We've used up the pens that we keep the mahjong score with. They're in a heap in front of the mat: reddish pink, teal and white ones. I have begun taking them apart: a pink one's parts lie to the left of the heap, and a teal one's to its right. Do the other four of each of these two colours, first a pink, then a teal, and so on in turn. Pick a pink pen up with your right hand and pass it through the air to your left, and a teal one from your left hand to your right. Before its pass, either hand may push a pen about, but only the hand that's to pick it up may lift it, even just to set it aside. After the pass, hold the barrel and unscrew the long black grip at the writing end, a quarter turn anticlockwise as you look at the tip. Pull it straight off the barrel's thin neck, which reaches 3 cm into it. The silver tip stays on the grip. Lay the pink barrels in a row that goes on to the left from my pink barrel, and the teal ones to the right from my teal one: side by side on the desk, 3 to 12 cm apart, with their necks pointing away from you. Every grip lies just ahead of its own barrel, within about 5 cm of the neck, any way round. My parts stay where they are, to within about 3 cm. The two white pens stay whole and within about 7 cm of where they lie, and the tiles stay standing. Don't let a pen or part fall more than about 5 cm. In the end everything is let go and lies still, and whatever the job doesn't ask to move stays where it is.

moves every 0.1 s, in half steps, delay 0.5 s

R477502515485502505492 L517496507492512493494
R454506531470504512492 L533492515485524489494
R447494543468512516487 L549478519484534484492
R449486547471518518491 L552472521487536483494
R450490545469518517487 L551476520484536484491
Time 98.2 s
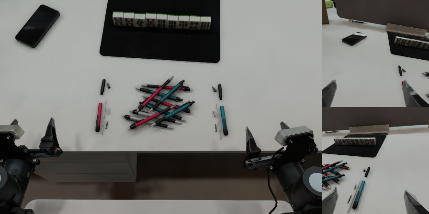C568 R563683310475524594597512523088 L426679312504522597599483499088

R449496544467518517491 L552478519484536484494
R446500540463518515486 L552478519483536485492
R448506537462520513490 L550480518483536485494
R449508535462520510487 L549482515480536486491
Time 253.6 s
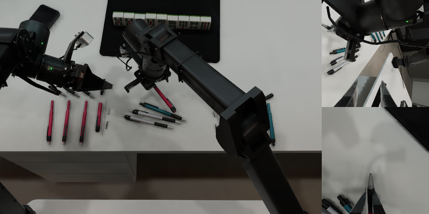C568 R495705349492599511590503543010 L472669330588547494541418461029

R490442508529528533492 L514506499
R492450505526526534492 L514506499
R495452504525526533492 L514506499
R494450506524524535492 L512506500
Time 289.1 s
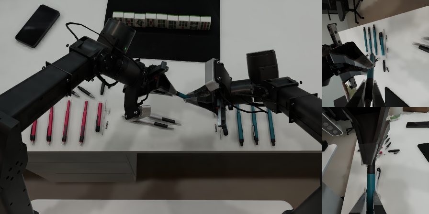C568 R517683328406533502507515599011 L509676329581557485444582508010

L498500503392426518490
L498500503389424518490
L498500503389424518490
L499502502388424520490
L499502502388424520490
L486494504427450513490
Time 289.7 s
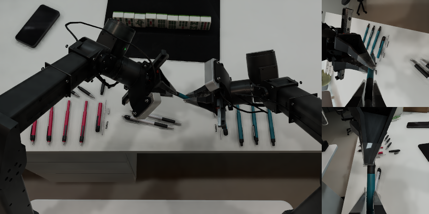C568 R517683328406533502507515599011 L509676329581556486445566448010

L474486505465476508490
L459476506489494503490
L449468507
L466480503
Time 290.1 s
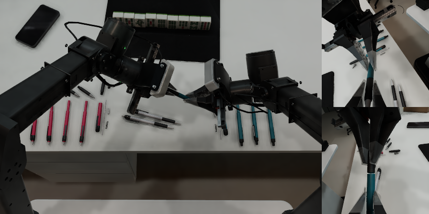C568 R517683327406533502507515599011 L509675330582556486478509403010

L488492497
L503496495
L504496498
L501496498
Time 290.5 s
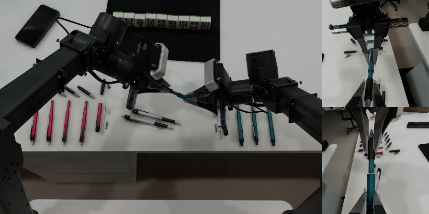C568 R517683328406533502507515599011 L503671331581556486488493401010

L503496499
L503496499
hold
hold
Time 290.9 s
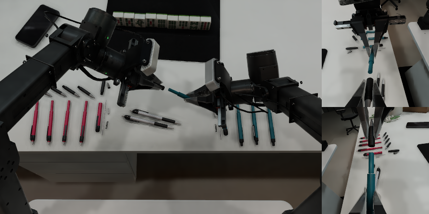C568 R517683328406533502508515599011 L500671331581557487489493401010

hold
hold
R523508500494512490491 L517506503500496500490
R547514500487522479490 L534510506501492498490
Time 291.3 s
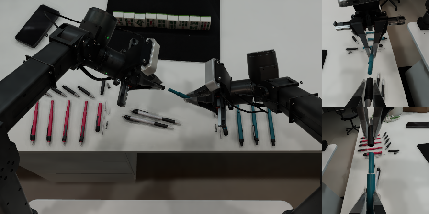C568 R517683328406533502508515599011 L501670331581557486488493401010

R560522496481530473491 L544516507503488499490
R566526495478534473491 L543518514502486501490
R566528495480534474491 L541516517503484502490
R564526494482534475491 L541518517502484501490
R566526495482536475490 L542522515502484501490
R566526495482538475491 L543522518502484501490
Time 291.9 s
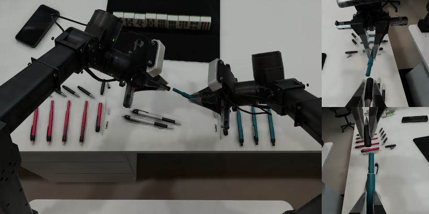C568 R524684328410542511520518596011 L506672331583555488490494401010

R566526495483538478491 L543522518502484501490
R566526495484538479491 L543522518502484501490
R566524495484540479491 L543522518502484501490
R566524495486540480491 L543522518502484501490
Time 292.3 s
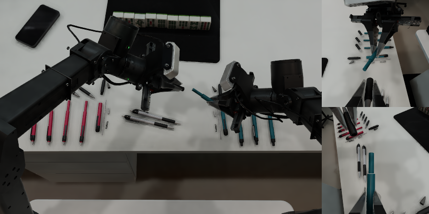C568 R535687327421557524543523588011 L514673332584554494496495400010

R569524494488542481491 L542522520502484501490
R569524494488542481490 L542520520503484499490
R569524494491542481491 L543516521505482499490
R569524494492542482491 L545514522505482499490
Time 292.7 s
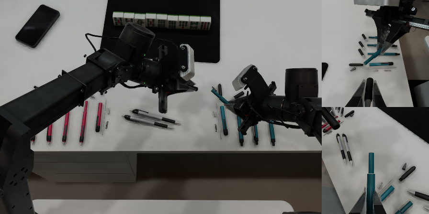C568 R548691326439570537567522570011 L524677333584554500503496400010

R569522497496544484491 L545514522504482498490
R570518499497544485491 L543514521504484498490
R570518499498544483491 L543512521504484498490
R571518498500544484491 L543512521504482498490
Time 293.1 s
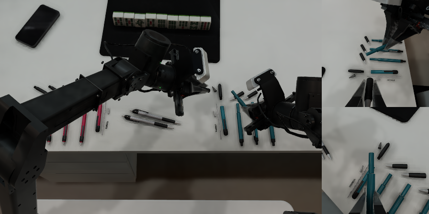C568 R559694325455577545583518553011 L531680334584554505509496400010

R569522497502544485491 L543512521504482498490
R568522498504544486491 L542512523504482498490
R568534498503532488491 L540510523505484496490
R569542501503520490491 L534510520505484496490
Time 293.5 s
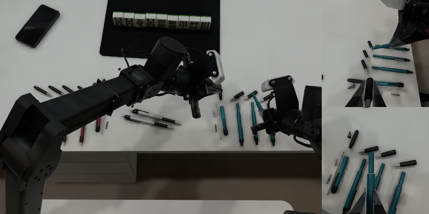C568 R572698324478582553596509526011 L540683335584553512516497401010

R561544499501512494491 L528506519504486498490
R534536501503504495490 L533506519504486498490
R511530504 L539508521505484496490
R502522504 L543514521505482496490
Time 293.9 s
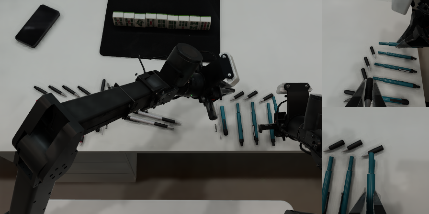C568 R582702323495582557600503505011 L547686336584552517521497402010

R502516504 L544514519505482496490
R503508502501500498514 L543510521503482495490
R504506500501500498514 L541508522503482495490
R509480480494500499511 L538508522503484495490
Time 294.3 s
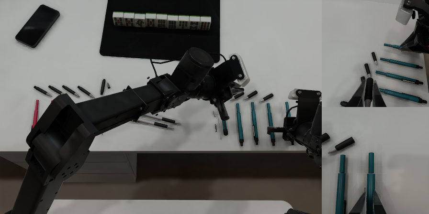C568 R589710322500582557600501499011 L555688338584550522527498404010

R513458461488500497500 L536510521505484496490
R514450448483498497500 L534510520505484496490
R517458440475498499500 L548516521506480494490
R519464437469498501500 L562520525505478491490
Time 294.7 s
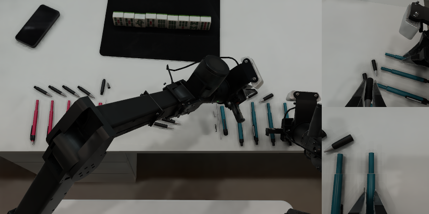C568 R589711323500581558600501499022 L562691339583549527532498405010

R520464438468498500500 L568524526504476493490
R513480454475498499500 L542516523503480495490
R513480459478498498500 L532520524502482497490
R517478459478498498500 L534520529503484495490
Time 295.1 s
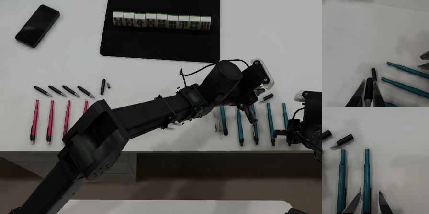C568 R592701316501585552600500498023 L570694340582547533538499407010

R519474460478498498500 L532528528502484497490
R513482461480498498500 L526528520501488498490
R510488467482498499500 L520518517501488498490
R509490473485500498500 L516510516501488498490
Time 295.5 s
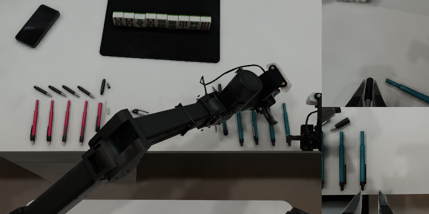C568 R594695308500592540600501499023 L581698342581544539544499410010

R508494482489500498500 L505506515501490498490
R505500487492498498500 L498512511500492500490
R504504493 L497512512501492498490
R503504495 L496514514503492499490
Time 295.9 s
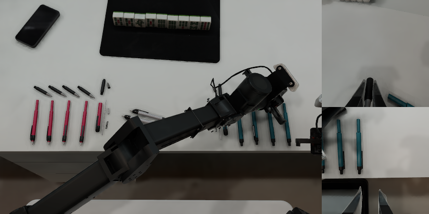C568 R597690303500595531600501499023 L588703345580542543548499412010

R503504495 L495512513503492499490
R505502496 L496508514504492498490
R502502497 L497506512502492497490
L497504512502492497514
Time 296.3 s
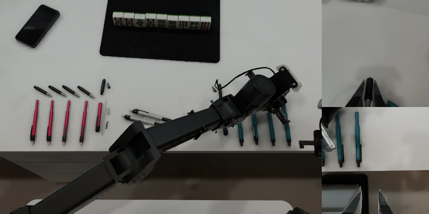C568 R598689301500596527600500499023 L589706345579543543549498413010

L497500512504492498512
L497496512504492498509
L497496512504494498500
L497496512504494498500
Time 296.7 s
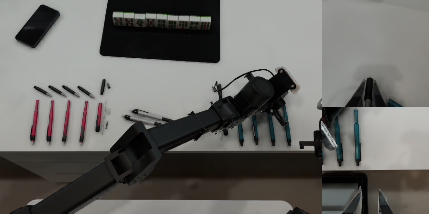C568 R598689301501596526600500499023 L589708345579543544549498413010

L497496512502492497500
L497496510501494498500
L499496506
L500498504
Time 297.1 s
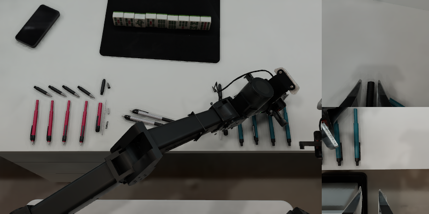C568 R598689300501597526600499499023 L589708345579543544549499413020

hold
L497504501
L497504501
hold
